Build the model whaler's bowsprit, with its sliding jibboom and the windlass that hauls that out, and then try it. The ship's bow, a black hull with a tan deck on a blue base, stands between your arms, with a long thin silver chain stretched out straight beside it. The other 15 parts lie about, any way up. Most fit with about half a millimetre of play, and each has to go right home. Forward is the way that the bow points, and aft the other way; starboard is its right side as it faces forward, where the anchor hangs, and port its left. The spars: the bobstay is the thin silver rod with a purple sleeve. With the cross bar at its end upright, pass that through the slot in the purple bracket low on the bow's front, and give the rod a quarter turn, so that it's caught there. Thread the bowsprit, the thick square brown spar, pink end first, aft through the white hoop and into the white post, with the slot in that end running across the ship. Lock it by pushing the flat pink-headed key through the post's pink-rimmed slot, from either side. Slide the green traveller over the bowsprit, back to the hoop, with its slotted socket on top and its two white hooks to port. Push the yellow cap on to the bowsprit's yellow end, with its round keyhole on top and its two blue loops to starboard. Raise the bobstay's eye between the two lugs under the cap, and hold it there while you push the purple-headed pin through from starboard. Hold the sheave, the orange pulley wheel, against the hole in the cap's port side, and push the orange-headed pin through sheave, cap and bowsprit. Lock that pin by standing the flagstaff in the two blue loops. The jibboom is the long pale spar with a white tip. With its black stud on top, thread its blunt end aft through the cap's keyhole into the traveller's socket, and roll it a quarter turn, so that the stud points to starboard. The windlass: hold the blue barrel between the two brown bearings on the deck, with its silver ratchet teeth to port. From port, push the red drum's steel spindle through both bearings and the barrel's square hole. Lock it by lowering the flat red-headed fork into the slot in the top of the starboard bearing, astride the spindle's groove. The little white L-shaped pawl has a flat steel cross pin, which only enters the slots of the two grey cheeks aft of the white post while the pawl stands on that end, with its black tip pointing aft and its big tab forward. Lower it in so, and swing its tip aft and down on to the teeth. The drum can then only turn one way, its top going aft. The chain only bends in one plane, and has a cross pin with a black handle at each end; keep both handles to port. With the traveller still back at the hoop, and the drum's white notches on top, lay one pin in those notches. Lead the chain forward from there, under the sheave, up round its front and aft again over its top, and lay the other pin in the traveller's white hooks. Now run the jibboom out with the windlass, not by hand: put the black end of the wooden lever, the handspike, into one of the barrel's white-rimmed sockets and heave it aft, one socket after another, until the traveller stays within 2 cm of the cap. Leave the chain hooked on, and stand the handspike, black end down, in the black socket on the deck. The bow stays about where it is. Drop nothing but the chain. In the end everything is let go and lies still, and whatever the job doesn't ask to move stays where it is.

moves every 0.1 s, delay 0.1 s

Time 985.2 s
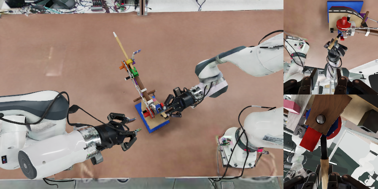C570 R525706295415496448542554427015e631600312 L498660276566565537450501587037e340600252

R510510498515505505490e497496491
R509510499514504505490
R509510499514504506490
R508508501510505504490
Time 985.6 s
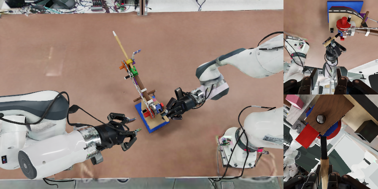C570 R527709292415498448537569437015e631601312 L498660276566565537450501587037e340600252

R507508502509505504490
R507508502508505504490
R507509502509505505490
R507510502510505505490
